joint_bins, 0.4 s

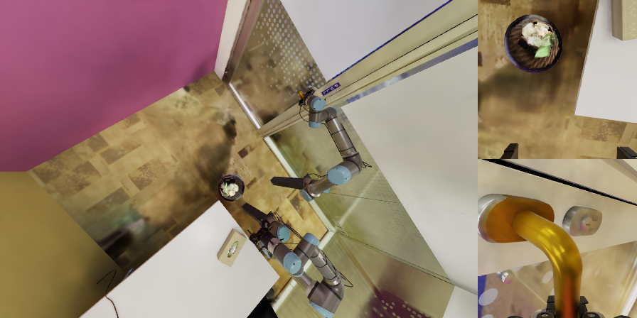R joints 76 -62 68 -126 -121 -43, 762 -483 1012, 27 -60 -75, -24 71 -66, 20. L joints 94 -126 116 -102 -90 -2, 319 436 1036, 37 3 -93, -10 99 -1, 88. Camera 806 511 1909, -12 -28 -95, -60 -75 29

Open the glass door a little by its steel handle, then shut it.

125 128 129 124 131 123 0 190 157 128 126 122 175 255
